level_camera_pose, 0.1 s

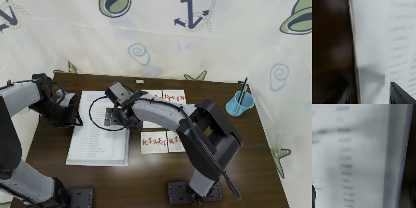R -63 675 268, -25 96 12, 97 26 0, 98. L -246 686 262, 35 94 0, 94 -35 0, 41. Camera 706, 10 87 47, 99 -12 0
R484669317475596512597526500098 L439671315535594500594465500041

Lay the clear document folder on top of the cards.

R484671317476597510597524500098 L438672315534594499594466501040
